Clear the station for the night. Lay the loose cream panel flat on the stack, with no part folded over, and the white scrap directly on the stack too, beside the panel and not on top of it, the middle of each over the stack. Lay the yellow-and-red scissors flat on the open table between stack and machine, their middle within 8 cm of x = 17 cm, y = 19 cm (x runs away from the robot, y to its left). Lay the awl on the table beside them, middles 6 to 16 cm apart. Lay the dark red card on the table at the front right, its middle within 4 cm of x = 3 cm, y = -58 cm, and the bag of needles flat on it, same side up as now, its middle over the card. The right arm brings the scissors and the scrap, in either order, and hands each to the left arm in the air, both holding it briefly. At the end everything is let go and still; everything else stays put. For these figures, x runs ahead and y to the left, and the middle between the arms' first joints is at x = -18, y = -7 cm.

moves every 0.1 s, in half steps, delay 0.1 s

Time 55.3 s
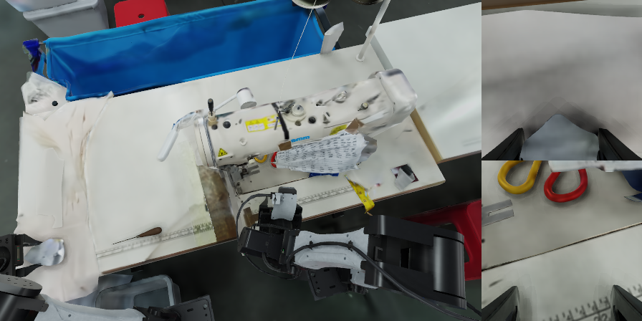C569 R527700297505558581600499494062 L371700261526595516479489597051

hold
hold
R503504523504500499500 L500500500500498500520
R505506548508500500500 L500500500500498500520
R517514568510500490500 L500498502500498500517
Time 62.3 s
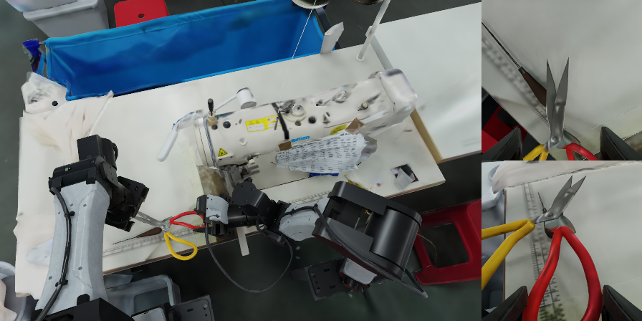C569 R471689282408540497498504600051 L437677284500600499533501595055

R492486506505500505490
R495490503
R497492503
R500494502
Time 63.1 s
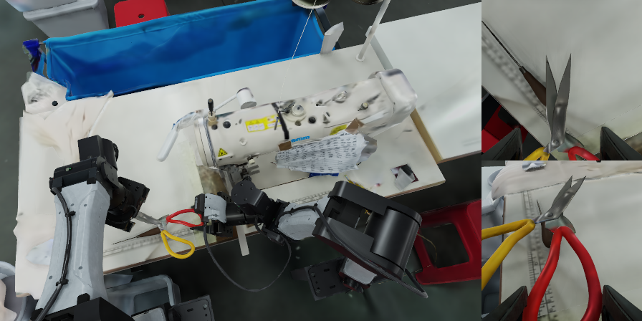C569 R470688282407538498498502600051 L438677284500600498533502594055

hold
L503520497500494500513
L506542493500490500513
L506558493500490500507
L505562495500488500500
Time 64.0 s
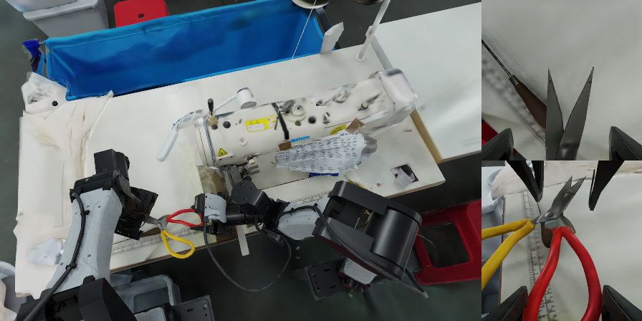C569 R470688282407538498498502600051 L439691282500600497529502596067

L499500504
L499498506
L499498506
L497498505
L497498505
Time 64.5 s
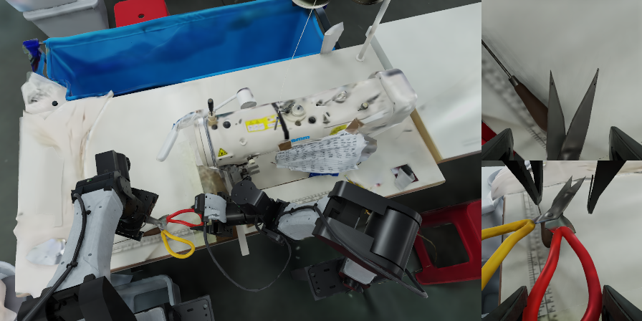C569 R470688282407538498498502600051 L439691282500600498529502596067

L497498503
hold
hold
L500498502500498500460
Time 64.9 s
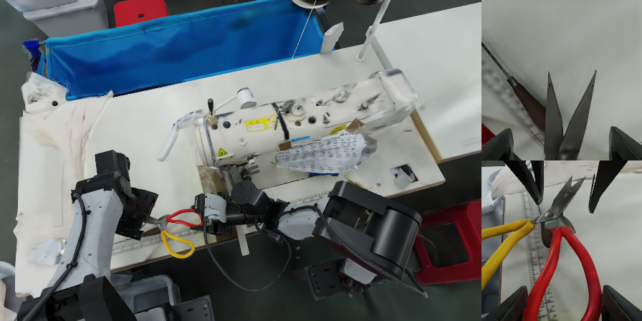C569 R470688282407538498498502600051 L439691282500600498528502596067

L500498502500498500460
L500498502500500500460
L500498502500500500472
L498498502500500500477
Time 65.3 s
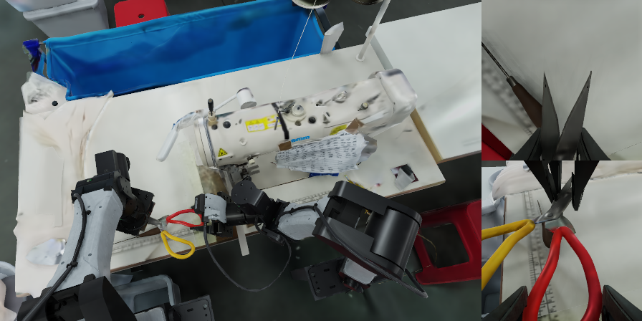C569 R470688282407538497498502600051 L439691282500600498527502596024

L498498502500500500477
L498498502500500500477
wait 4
R500498500500502500514
R500498500500502500511
R500500500498500500508
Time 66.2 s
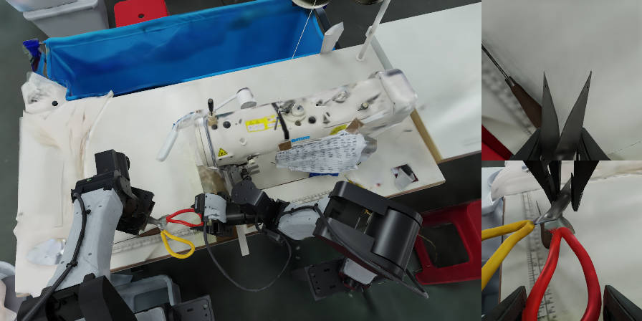C569 R469686283407536499499500600062 L439692282500600498527502596024

R501510496 L500496502
R528508496 L468498515
R554504496 L436498530502496500490
R584502493 L413504566500484500490
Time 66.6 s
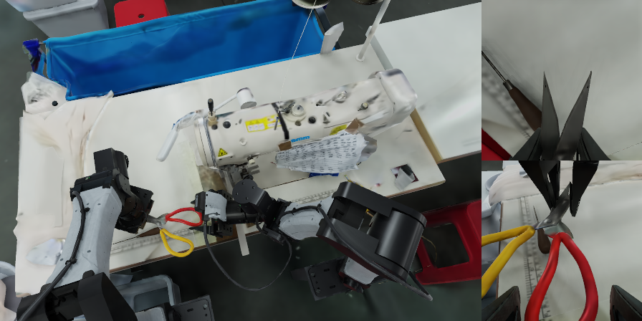C569 R472685284407536501501500600062 L435691285500600499526501597024

R594504485497494495500 L409510594500474500490
R579508479497492495500 L415514610500468500490
R559510477498490498500 L421518605500462500490
R536514476497490495500 L443536569500468500490
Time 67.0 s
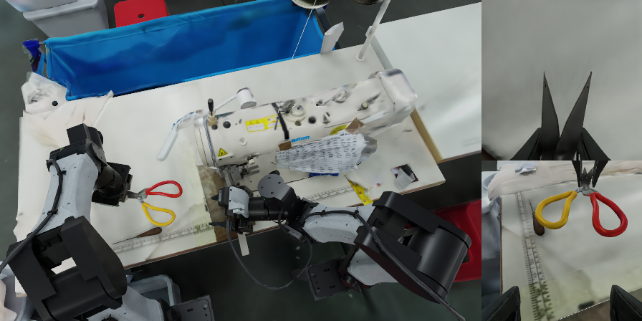C569 R484682285406535503503500600062 L420694304500600499513501599024

R524520477495490495500 L465554537498476500490
R513520478497492495500 L484558507497484497490
R513520480497492495500 L489552502500490498490
R512522482495494495500 L493530496500492500490
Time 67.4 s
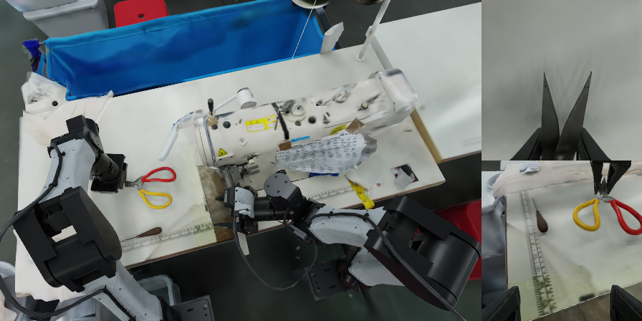C569 R486682285406535501501500600062 L416702310499600499505501600024

R512520482495494495500 L499520485497494497490
R509518486497496495500 L503518480495494497490
R506512491 L503518480495496497490
R503508495 L503518480495496497490
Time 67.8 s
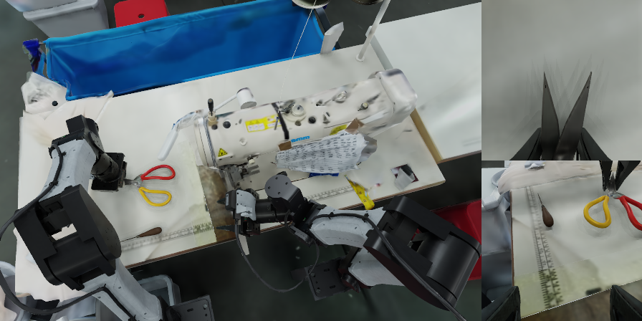C569 R487684283407537499499501600062 L416702310499600500504500600024

R501506496 L502516482495496497490
R500504498 L501512486497496497490
L500508492
L501504496
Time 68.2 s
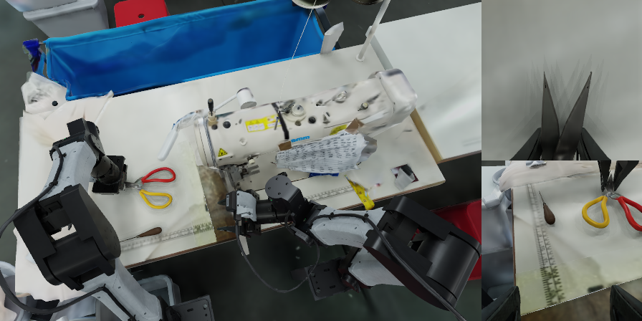C569 R487684283407537499499501600062 L416704308500600498503502600024

hold
hold
hold
L500500500500500500527
L500500500500500500527
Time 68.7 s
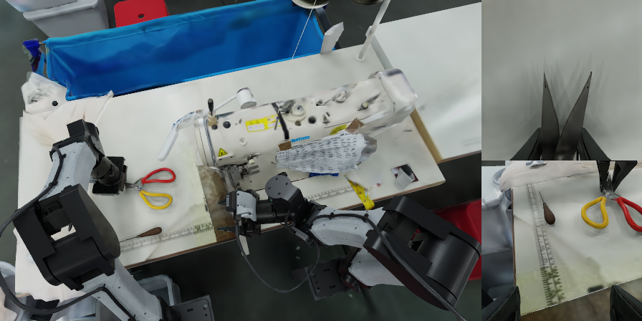C569 R487684283407537499499501600062 L416704308500600498502502600029

L500500500500500500521
L500498500
L500466500
L500432500
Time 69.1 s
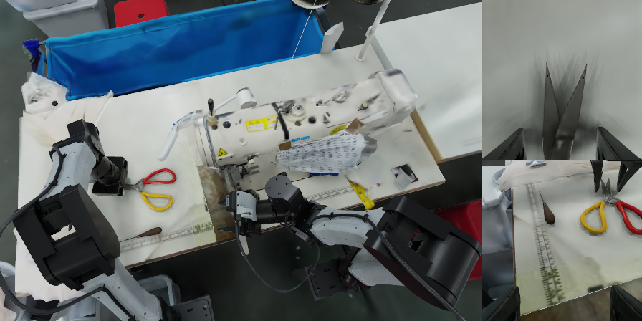C569 R487684283407537499499501600062 L416704308500600498502502600050

L496394507
L489364522511500505500
L488370526515500507500
L488388526517500508500
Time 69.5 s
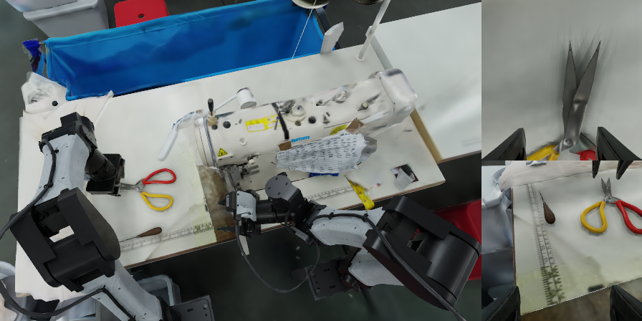C569 R487684283407537498499501600062 L417691306503600493502507600050

L492424519513500507500
L495450511511500505500
L496460509511500505500
L496460509509500504500
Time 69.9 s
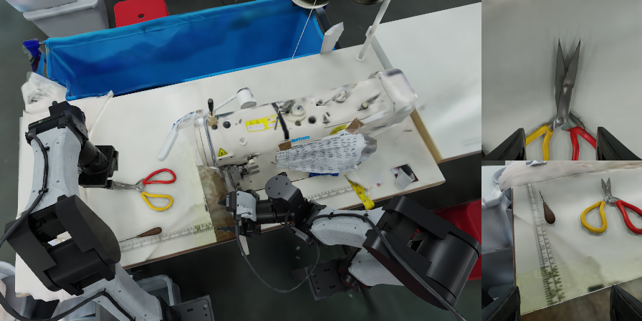C569 R487684283407537498499501600062 L416687308502600494502506600050

L496460507509500504500
L496460509509500504500
L496464509509500504500
L496476507507500504500
L500490502
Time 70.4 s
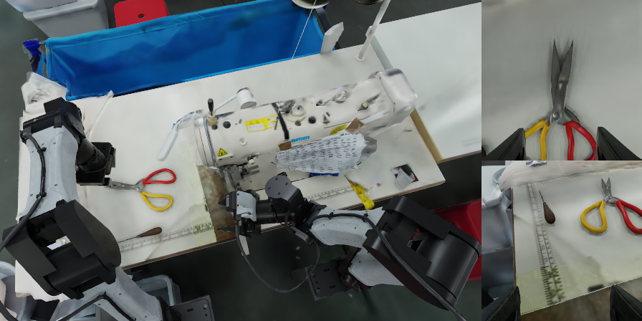C569 R487684283407537498499501600062 L415682309500600499502501600050

hold
hold
hold
hold
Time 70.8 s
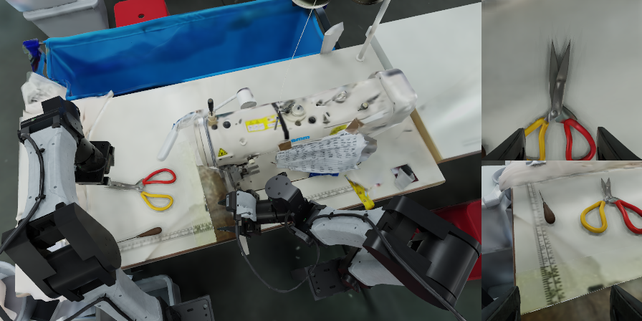C569 R487684283407537499499501600062 L415682309500600499502501600050

hold
hold
hold
hold
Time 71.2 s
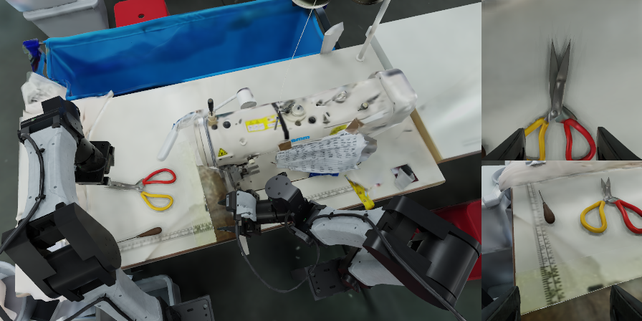C569 R487684283407537499499501600062 L415682309500600499502501600050

hold
hold
hold
hold
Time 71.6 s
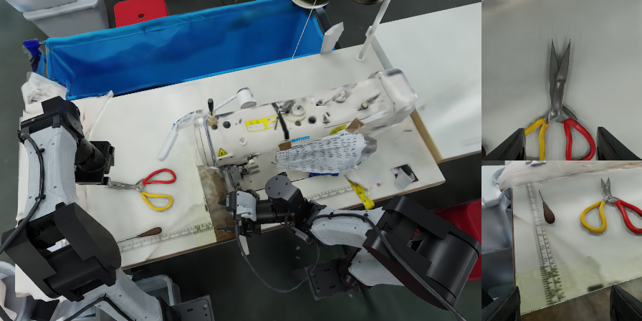C569 R487684283407537499499501600062 L415682309500600499502501600050

hold
hold
hold
hold
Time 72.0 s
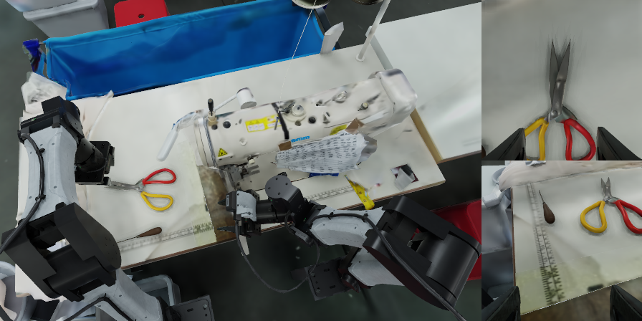C569 R487684283407537499499501600062 L415682309500600499502501600050

done
